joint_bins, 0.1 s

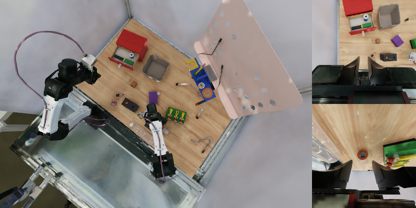R joints 48 100 69 -66 4 -41, 194 -144 62, -3 -14 -99, 100 -2 -3, 66. L joints 11 52 76 -66 8 7, 215 329 289, 75 0 -66, 1 -100 0, 25. Camera 170 -107 1087, 13 8 -99, 60 -80 1

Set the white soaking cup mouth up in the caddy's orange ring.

127 127 121 134 128 126 185 128 128 128 128 128 128 71
